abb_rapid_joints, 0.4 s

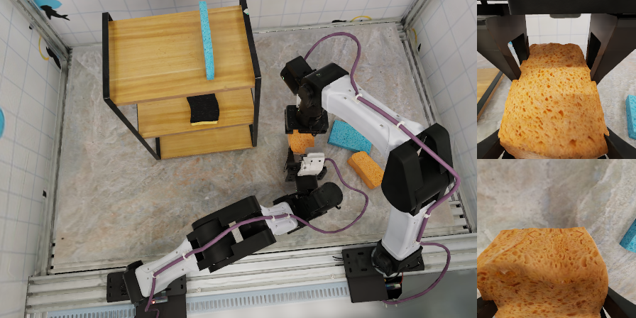R joints 26 118 95 -67 -1 31, 355 -135 85, 1 1 -100, -9 -100 -1, 57. L joints -73 139 76 41 -67 -18, 313 -132 70, 99 -4 -13, -5 -100 -2, 54. Camera 28 58 873, 32 -2 -95, -9 -100 -1
T_ROB_R: MoveAbsJ [26.1,117.6,95.1,-66.9,-0.8,30.8], vmax, fine, tool0;
T_ROB_R: g_MoveTo 56.9;
T_ROB_L: MoveAbsJ [-72.7,138.6,76.2,41.3,-67.3,-18.1], vmax, fine, tool0;
T_ROB_L: g_MoveTo 53.9;

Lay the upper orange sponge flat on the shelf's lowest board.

T_ROB_R: g_MoveTo 90.9;
T_ROB_L: MoveAbsJ [-71.9,138.7,76.4,41.9,-65.0,-16.8], vmax, fine, tool0;
T_ROB_L: g_MoveTo 43.0;
